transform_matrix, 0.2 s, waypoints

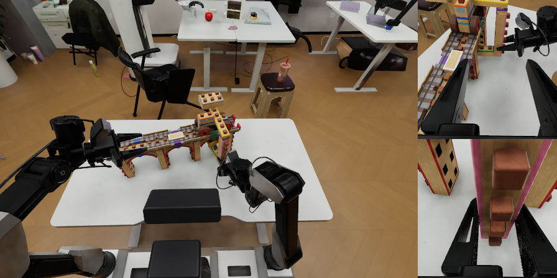R 379 -144 85, 88 38 -28, 40 -92 0, 31. L 281 139 336, 41 -88 -22, -91 -42 -2, 56. Camera -86 -54 804, 62 -4 -78, -4 -100 1
right matrix: 0.253 0.396 0.882 0.379 0.114 -0.918 0.380 -0.144 0.961 0.005 -0.278 0.085; gripper: 0.031
left matrix: 0.079 -0.907 0.414 0.281 -0.206 -0.422 -0.883 0.139 0.975 -0.016 -0.221 0.336; gripper: 0.056

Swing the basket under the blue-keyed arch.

right matrix: 0.260 0.300 0.918 0.374 0.087 -0.954 0.287 -0.127 0.962 0.005 -0.274 0.085; gripper: 0.029
left matrix: 0.080 -0.909 0.408 0.281 -0.208 -0.416 -0.886 0.139 0.975 -0.014 -0.222 0.337
